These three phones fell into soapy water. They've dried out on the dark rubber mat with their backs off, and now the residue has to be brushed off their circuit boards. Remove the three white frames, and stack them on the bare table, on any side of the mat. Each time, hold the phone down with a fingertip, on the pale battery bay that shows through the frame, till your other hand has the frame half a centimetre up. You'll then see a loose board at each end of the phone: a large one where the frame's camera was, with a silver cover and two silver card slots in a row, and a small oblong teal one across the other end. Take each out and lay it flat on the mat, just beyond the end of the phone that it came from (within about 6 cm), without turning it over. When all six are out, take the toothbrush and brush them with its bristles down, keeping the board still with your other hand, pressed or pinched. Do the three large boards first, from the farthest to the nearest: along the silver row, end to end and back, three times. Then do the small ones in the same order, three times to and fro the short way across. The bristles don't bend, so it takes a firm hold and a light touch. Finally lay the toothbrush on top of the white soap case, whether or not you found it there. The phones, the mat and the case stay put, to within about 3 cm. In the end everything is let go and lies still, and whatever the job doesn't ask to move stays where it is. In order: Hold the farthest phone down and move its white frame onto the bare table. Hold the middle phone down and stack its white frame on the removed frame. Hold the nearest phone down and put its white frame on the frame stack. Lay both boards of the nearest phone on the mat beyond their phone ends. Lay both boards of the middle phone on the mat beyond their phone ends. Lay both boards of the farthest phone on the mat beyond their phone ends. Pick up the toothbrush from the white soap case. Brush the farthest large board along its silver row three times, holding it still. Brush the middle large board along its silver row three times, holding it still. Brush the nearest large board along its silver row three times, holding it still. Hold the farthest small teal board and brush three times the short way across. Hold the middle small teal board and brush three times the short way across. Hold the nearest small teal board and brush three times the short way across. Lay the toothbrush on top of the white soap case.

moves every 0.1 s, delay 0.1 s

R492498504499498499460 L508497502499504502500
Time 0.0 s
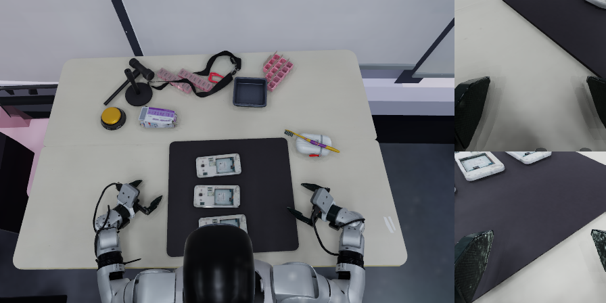C567 R541736312421533552553495584081e563712243 L433743320555542572581494442082e425716244

R485497507499496497460 L515493505498508504500
R466493517497491493460 L534487511496519509500
R452490524496487490460 L549482514494527513500
R440492528494484487463 L560485516491534517500
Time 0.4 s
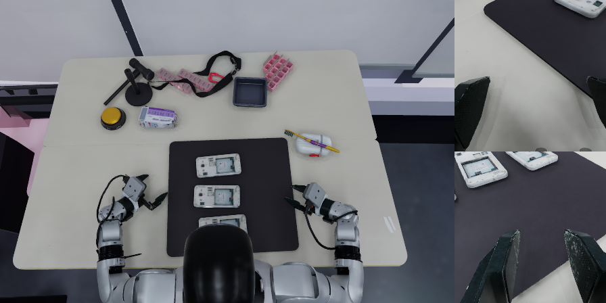C567 R533734316419537546547494588029e563711248 L441739324562547563572498431082e424714250

R437498527493484486479 L564492514489535518500
R437505526492484486500 L563502514488535519500
R438509526492484485500 L559509513488535520500
R440516526491484485500 L545515509490528517500
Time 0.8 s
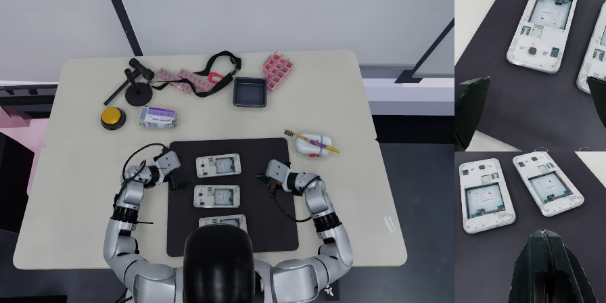C567 R508730326418550527527492596000e559710268 L466732333572563528536501407082e427708271

R442520526491484484500 L529515506492520514500
R455520521492487486500 L512511502495510508500
R467518517495490488500 L504504502498505505500
R485512510498495492500 L498500502
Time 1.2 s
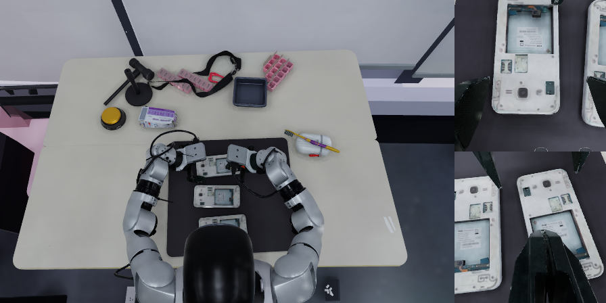C567 R487735333423563508508497600000e544706287 L477737335567574506514495401082e438702285

R494506506500498495500 L501496502
R499499503 L502495503
R497495503 L503495503
R497494503 L502495503
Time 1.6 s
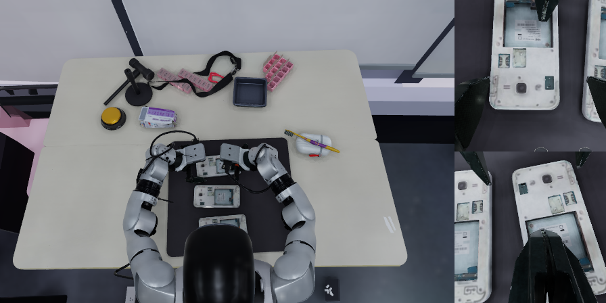C567 R485739334426567504505500600000e539704290 L477738335566575505513495401082e438702285

R497494504 L503495503
R497493504 L502495503
R497494503 L502495503
R496494503 L502494503
R496493503 L502494503
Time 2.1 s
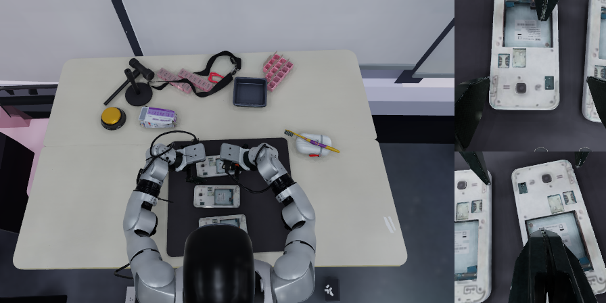C567 R485739334426567504506500600000e538704290 L477738335566575505513495401082e438702285

R496494503 L502495503
R496494503 L502495503
R496494503 L502495503
R496494503 L502495503
R496494503 L502495503
R498495502 L502495503
R498497502 L501496503
R499498501 L501497502
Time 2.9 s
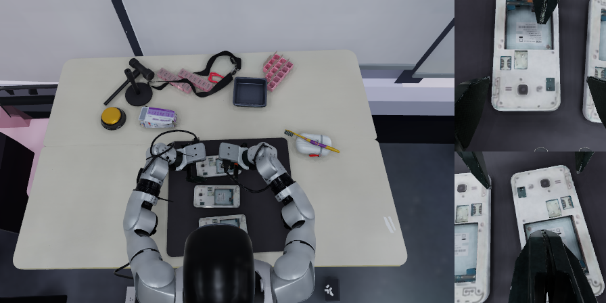C567 R484738335426567505504498600000e538704290 L477737335566575505513496401082e438702285

hold
hold
hold
R500502503 L501503502
R501505505 L500507504
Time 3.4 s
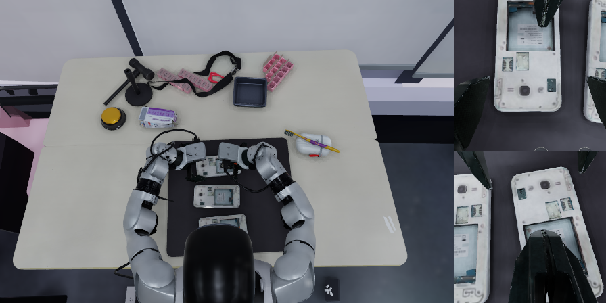C567 R484738335426567505504498600000e538704290 L477737335566575505513496401082e439702286

R501510507 L500511506
R501512508 L499514508
R500512505 L500513506
R501511503 L499511503
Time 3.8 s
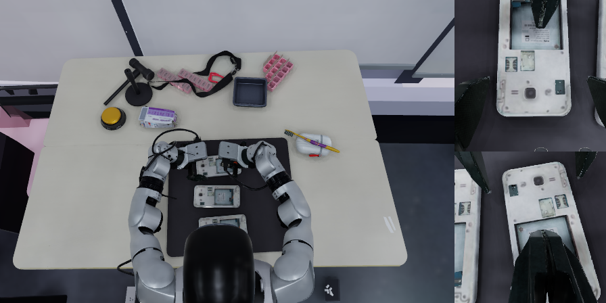C567 R484741337426567505504498600000e535703291 L478740337566575505512495401082e442701287

R501511501 L498511501
R500513500 L499511501
R500511500 L500509501
R501508500 L499507501
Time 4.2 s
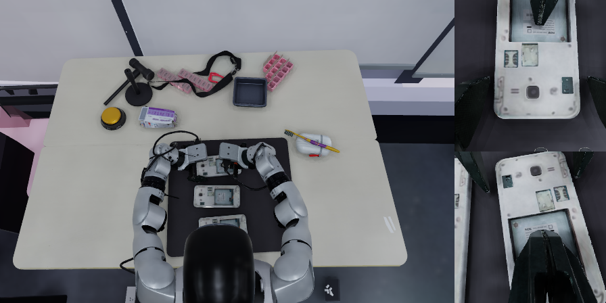C567 R484744337426567505504497600000e534704291 L478744337566575505512495401082e444701288

R502507499 L499504500501500500470
R502506499 L499504500500500500470
R502506498 L500503498499501500482
R502506498 L498504498499500500483
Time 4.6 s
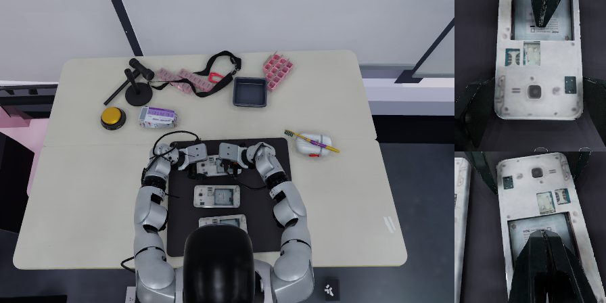C567 R483744338425566505503496600000e533704291 L478744338566575506512497401070e445701288

R502506498 L499503498499500501483
R502506498 L499503498
R502506498 L499503498
R502506498 L499503498
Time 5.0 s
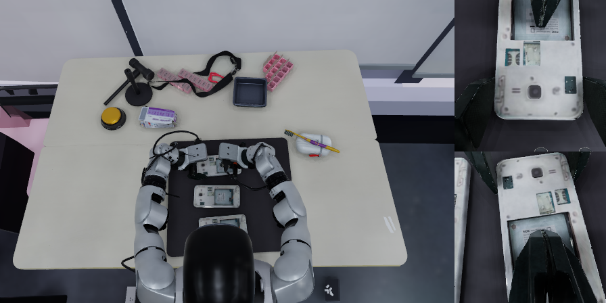C567 R483744338425566505503496600000e533704291 L478744338566575505512497401070e446701289

R502506498 L498503498
R502506498 L498503498
R502506498 L498499499
R502506498 L498496499
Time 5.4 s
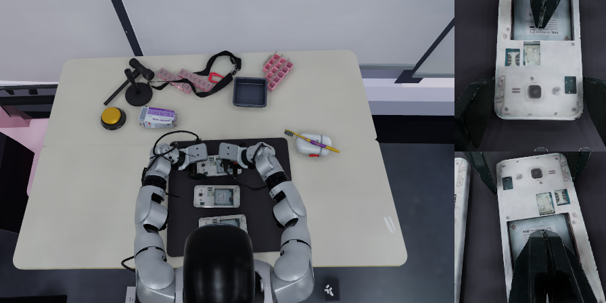C567 R483744338425566505503496600000e533704291 L478744338566575505512497401070e445701289

R502506498 L498492498
R502506498 L498490498
R502506498 L499492499
R502506498 L500495499
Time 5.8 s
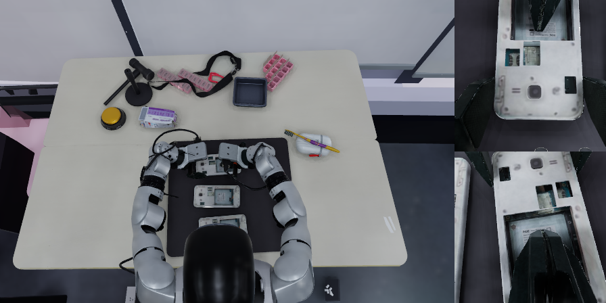C567 R483744338425566505503496600000e533704291 L477742338565576505511497401070e444701288

R502506498
R502506498
R502506498
R502506498
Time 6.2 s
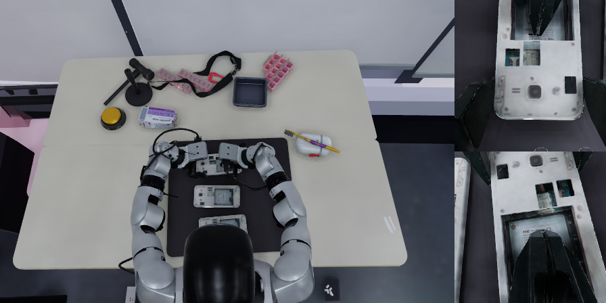C567 R483744338425566505503496600000e533704291 L478741338565576505511496401070e443701288

R502506498
R502505498
R502505498
R502505498
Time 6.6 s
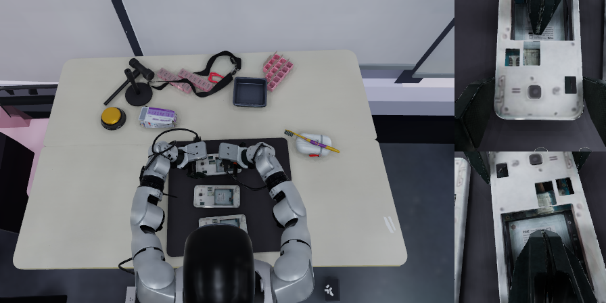C567 R483744338425566505503496600000e533704291 L477741338566575505512496401070e443701288

R502505498
R502505498
R502505498
R502505498
R502505498
R503499498
R504492498
R508477497 L500498500
R508462498 L500496500
R504462499 L496490498500498500490
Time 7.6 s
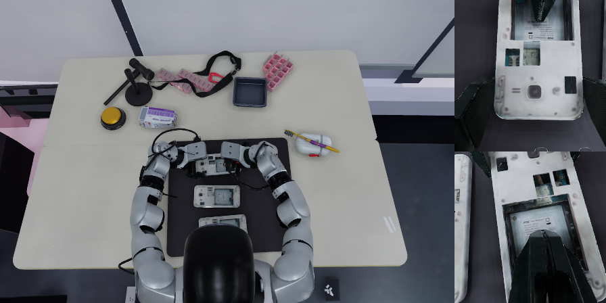C567 R486741338428569506505497600000e536703291 L477740338566575505512496401070e442701287

R498468499500498503500 L492485495500496499490
R497480500500499503500 L475483486501488500490
R498487500 L464484478501482499490
R496493492501497503500 L452485472502476500490
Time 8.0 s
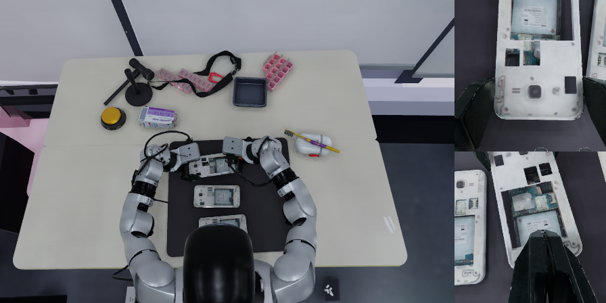C567 R488734337428569505504498600000e539701291 L470738334564576510522494403070e434702281

R495496485501495502500 L450485471503474499490e454498448
R492500473501492502500 L447486470503473499490e460494444
R490502465501490502500 L443487471504472499490
R489504458501488502500 L443490471504472499490
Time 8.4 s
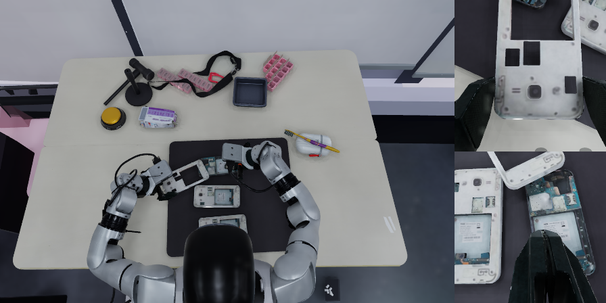C567 R487735330428569500499498600000e542704289 L450737320557577528551494414070e419703261

R487503457501487502500 L439490473505471500490
R488502462501488502500 L440492478506472501490
R490502467501490502500 L440497479506473501490
R494500480501494501500 L454509487505480502490
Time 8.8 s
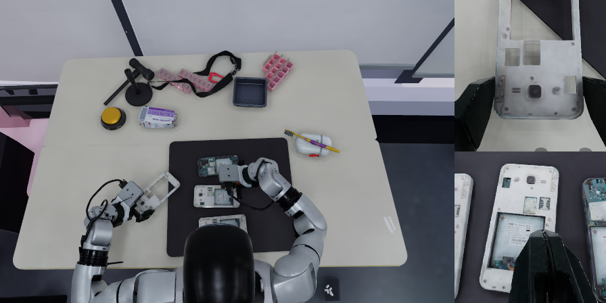C567 R484738316428568490485498599000e546708284 L430737307545577545576493436070e415702242

R497498489501496501500 L467520492504486502490
R499497497 L481521497502493503490
R500498499 L488520496500496502490
R499498499 L493513496
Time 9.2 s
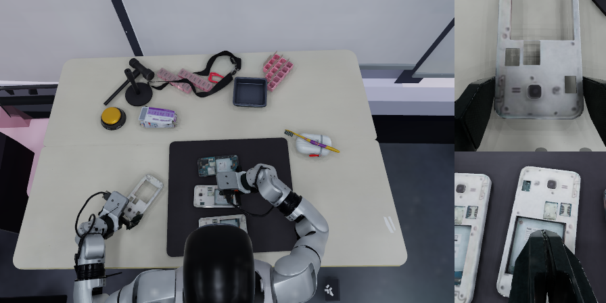C567 R483738311428568488481498598000e547709282 L421741305538575555585496447070e417704235

R499498499 L494508497
R500498499 L495504498
R499498499 L495503498
R499498500 L495503498
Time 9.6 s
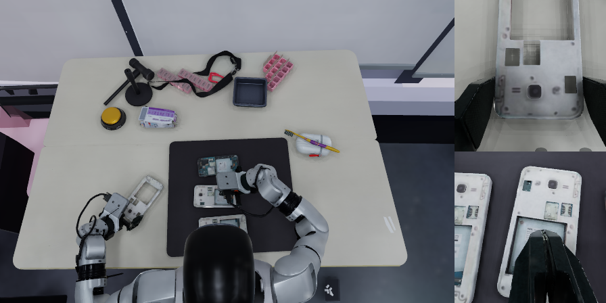C567 R483738311428568488481498598000e547709282 L421744304537575555585496448070e418705235

R500498500 L495503498
R500497500 L495503498
R499497500 L495502498
R500497500 L495502497
R500497500 L495502497
R500497500 L495502498
R500498500 L495502498
R500498500 L495502497
R499498500 L495502497
R499497500 L495502497
R499497500 L495503497
R499498500 L495502497
R500498501 L496502498
R500498501 L496502498
R500498501 L496502498
R500498501 L496502498
R500498501 L496502498
R500498501 L496502498
R500498501 L496502498
R500498501 L496502498
L497501499
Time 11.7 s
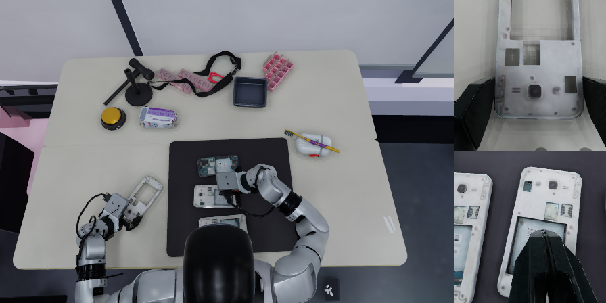C567 R483738311428568488481497598000e547709282 L420744304537575555585496448070e418705235

L498500499
hold
hold
hold
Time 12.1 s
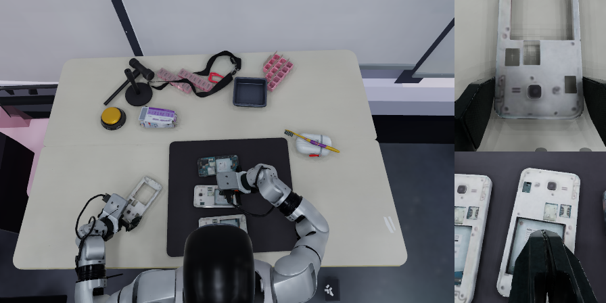C567 R483738311427568488481497598000e547709282 L420744304536576555586497449070e418705235

hold
L500501500
L500502500
L500504500
L500506500
L500505500
L500503501
L500502500500500501514
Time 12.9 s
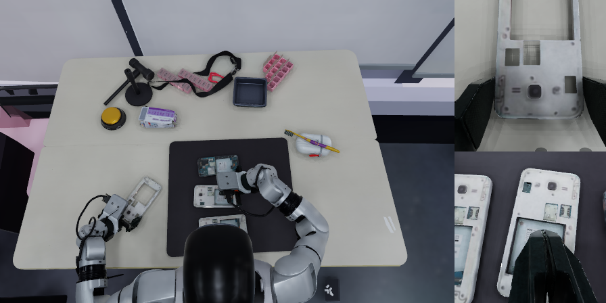C567 R483738311427568488481497598000e547709282 L419745304536575555586497449070e418705235

L501502500500500501512
L501502499499500500510
L502503498
L501503498
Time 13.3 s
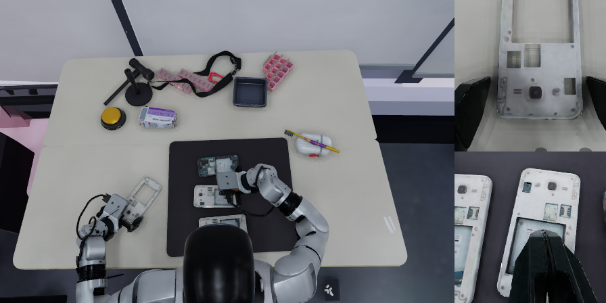C567 R483738311427568488481497598000e547709282 L419745304535575556586499449080e418705235

L501502498
L501503498
L501502498
L501503498
L501497498
L501493498
L509483500499505500500
L519476503500510500500
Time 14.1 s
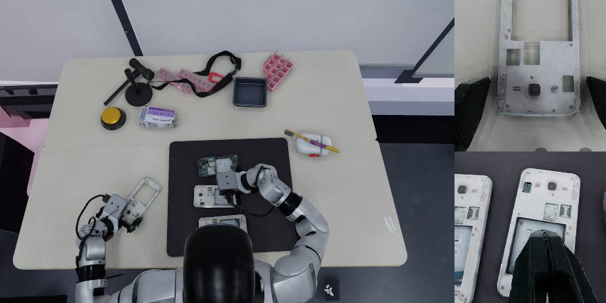C567 R483738311427568488481497598000e547709282 L419744304535576555586498449081e418705235

L540479505500520499500
L557485508500529498500
L570492509498536498500
L573496506497538499500
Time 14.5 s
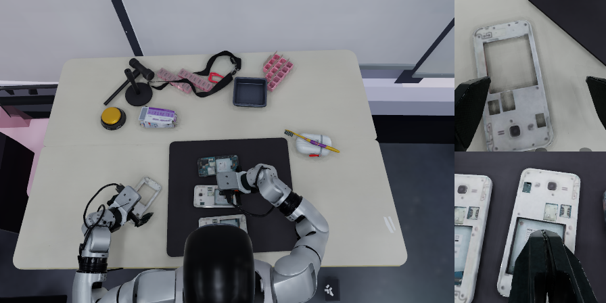C567 R483738311427568488481497598000e547709282 L430737307545575549574499433081e416702239

L574500503496539500500
L572501502497538501500
L567503502497536501500
L562507500495534502500
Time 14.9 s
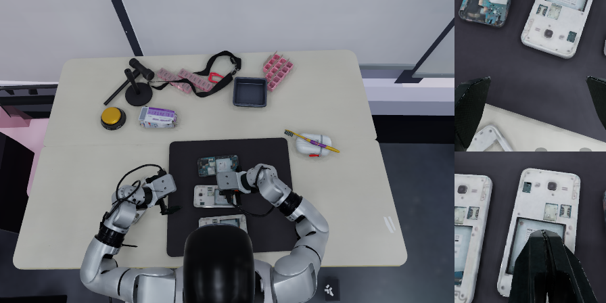C567 R483738311427568488481497598000e547709282 L461733313565573521531500405081e418703258

L542510500497525503500
L525513499497516503500
L509512498498508502500
L505506501500504501500
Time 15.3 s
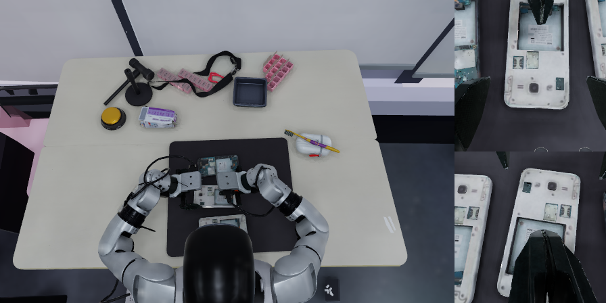C567 R483738311427567488481497598000e547709282 L476736313567574500504496400081e424705271

L502502501
L502500501
L502498501
L502498501
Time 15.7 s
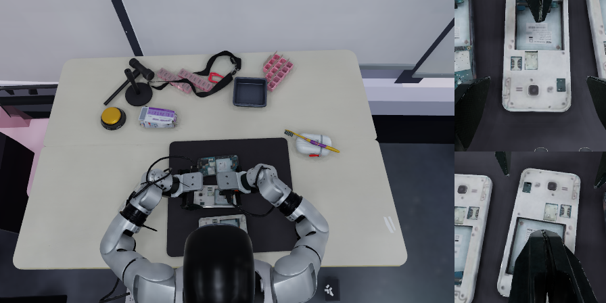C567 R483738311427567488481497598000e547709282 L476737313566575498502496400081e425706271

L502498501
L502498501
L502498501
L502498501
L502498501
L502498501
L501499501
hold
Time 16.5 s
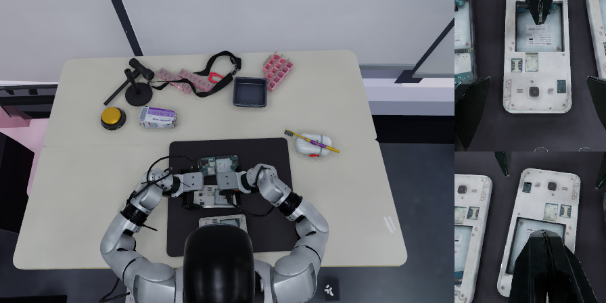C567 R483738311427567488481497598000e547709282 L477737313566575498501496400081e425706272

hold
R499504500 L501503501
R499507499 L501507500
R499514499 L500513500
R499519499 L499518500
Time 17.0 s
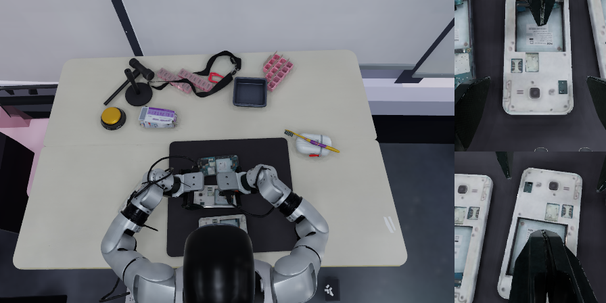C567 R483739311427567487481498598000e547710282 L477738314566575498501496400081e426706272

R500519499 L499519500
R500517500 L499516500
R500512500 L500511499
R499508500 L500507499
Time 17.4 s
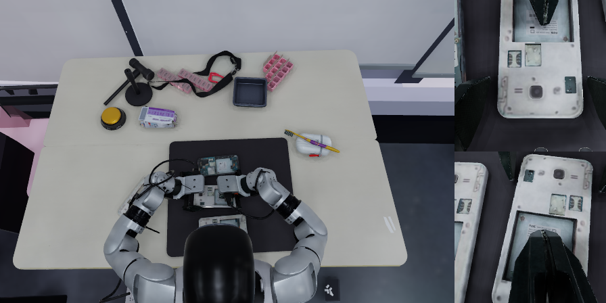C567 R483744311426566487481498598000e546712280 L477744314566575498501496400081e427708271

R500506500 L500503499500500500471
R501506499 L500503499499500500471
R501506499 L500503498499500500482
R502505499 L500503498499500500483
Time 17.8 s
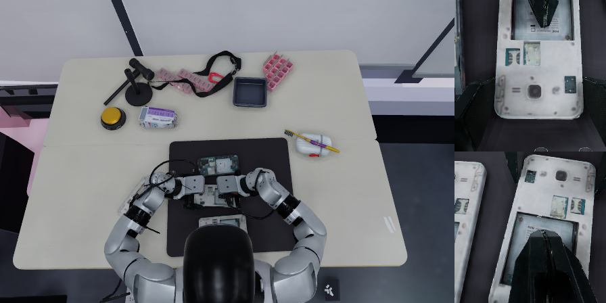C567 R482744311426566487480497598000e546712280 L477744314566575498501497400070e427708271

R502505499 L499503498499500500483
R502505499 L500503498
R502505499 L499503498
R502505499 L499503499
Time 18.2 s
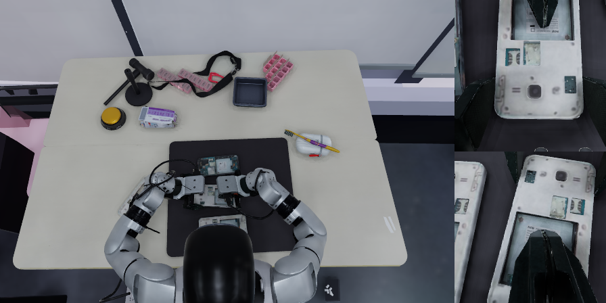C567 R482744311426566487480497598000e546712280 L477744314566575498500497400070e427708271

R502506499 L500502499
R502505499 L499502498
R501505499 L499497498
R502505499 L499493499
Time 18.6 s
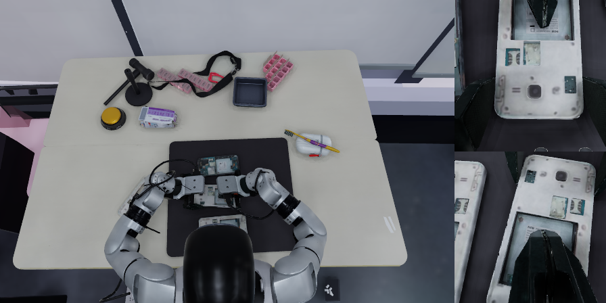C567 R482744311426566487480497598000e546712280 L477744314567575498500497400070e427708271

R502505499 L499490499
R501505499 L500487500
R502505499 L500489500
R502505499 L500492500
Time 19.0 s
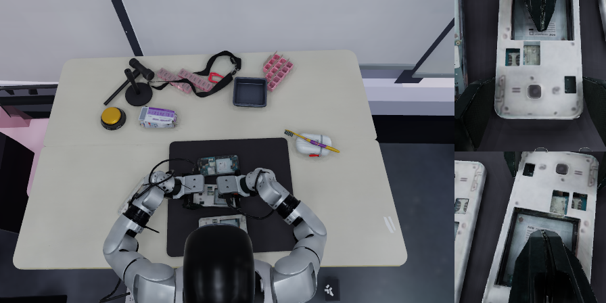C567 R482744311426566487480497598000e546712280 L477742313566575498501496400070e426707271

R502505499 L500496500
R501505499 L500497501
R502505499 L499497501
R502505499 L499497501
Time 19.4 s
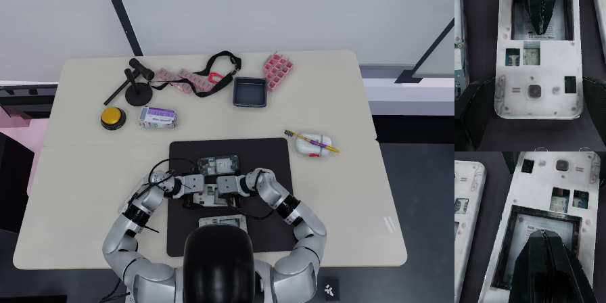C567 R482744311426566487480497598000e546712280 L477741313566575498501496400070e426707271

R501505499 L499497501
R502505499 L499498501
R502505499 L499498501
R502505499 L500498501
R502505499
R502505499
R502505499
R502505499
R501505499
R502505499
R502505499
R502505499
R503498499
R504492499
R507477500 L500498500
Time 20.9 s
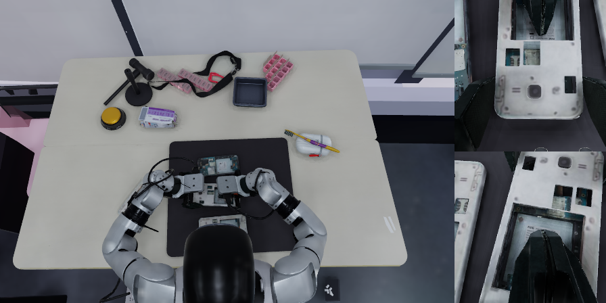C567 R483744311427567487480497598000e547711280 L477741314566575498501496400070e426707271

R507461501 L500496500
R504460502 L495489499500497500490
R501469500 L491483498500494500490
R499483499 L472480494500483500490
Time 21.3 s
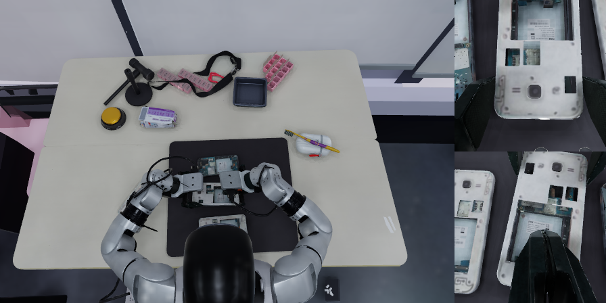C567 R486735311428569488481497598000e549708282 L475738314566575499503497400070e424706270

R499490500 L456482491500474500490
R499496493500498501500 L441485491501464500490
R500499485 L438486492502461499490
R500503472500496501500 L432489494503458500490
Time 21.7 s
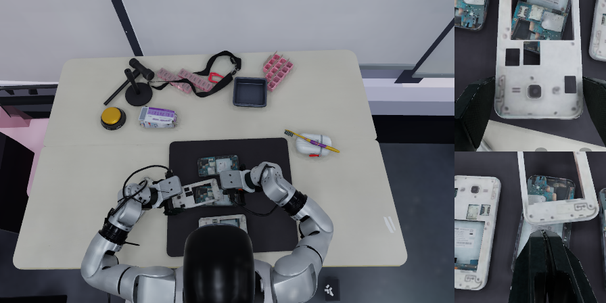C567 R486733310428568487480498598000e550708282 L458734309562576518535494407070e417702257

R499505464501495502500 L430490497505458501490
R499505459502495502500 L429495497505459502490
R499505458502494501500 L429501496504460502490e504501462
R499504465502495501500 L444514496503469502490
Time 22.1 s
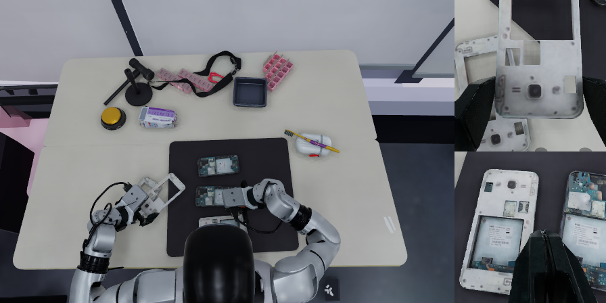C567 R487736297428567483476499597000e554711275 L434734305545576547576496435070e415701239

R499504470501495501500 L457524497501477502490
R499502482501497500500 L477526497500488501490
R499500491 L487524496499494502490
R499500497 L495517495
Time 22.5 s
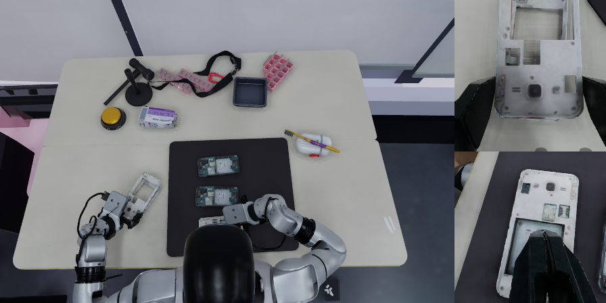C567 R488737287429567480472498596000e557712270 L421739305531575558590497456070e417703234

L497511495
L497507496
L497506495
L497505495
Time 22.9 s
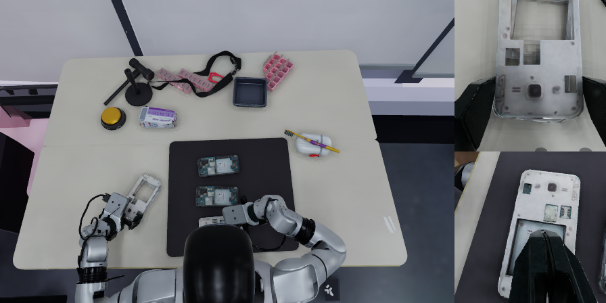C567 R488737287429567480472498596000e557712270 L421742304531575559590497456070e418705233

L498505496
L498505495
L497505495
L498505495
L498505495
L498505495
L497505495
L497505495
L498503497
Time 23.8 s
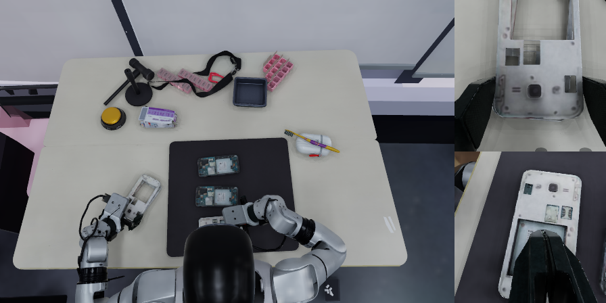C567 R488737287429567480471498596000e557712270 L420742304530575559590498456070e418705233

L499503497
L498503497
L498503497
L499503497
L498503497
L498503497
L498503497
L498503497
L499503497
L498504497
L499505497
L499506497
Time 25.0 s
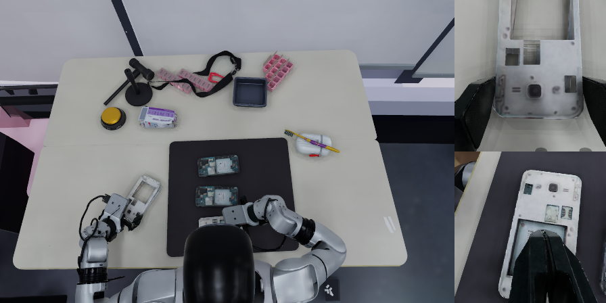C567 R488737287429567480471498596000e557712270 L420743304530576558590498456070e418705233

L499507497499500501490
L499506497
L499505498
L499503498499500500514
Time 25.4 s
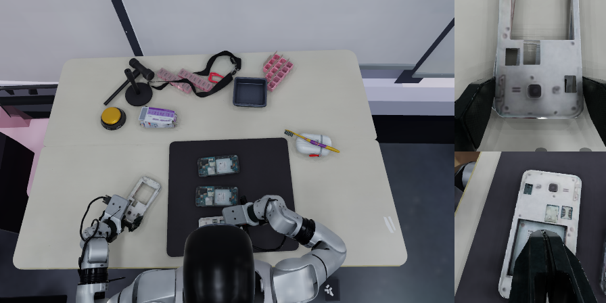C567 R488737287429567480471498596000e557712270 L420744303530576558590498456070e418705233

L499503498499500500512
L499503498499500500509
L499503498
L500502498
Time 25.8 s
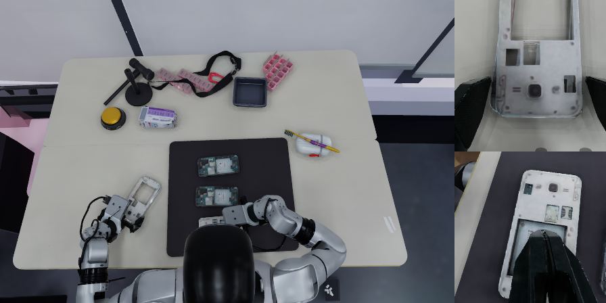C567 R488737287429567480471498596000e557712270 L420744303530576558590499456080e418705233

L500502498
L500502498
L500502498
L500497498
L500492498
L508483496499504499500
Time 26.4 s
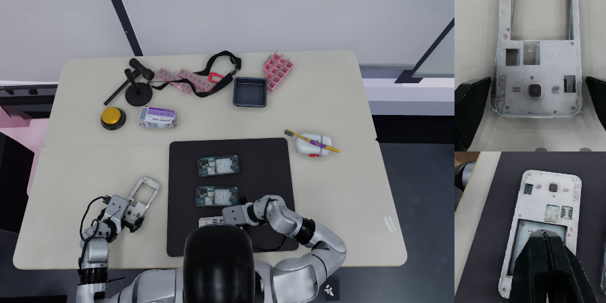C567 R488737287429567480471498596000e557712270 L420744303529576558590499456080e418705233

L518476495501508498500
L539480490501518497500
L556485486502527496500
L568491482502534495500
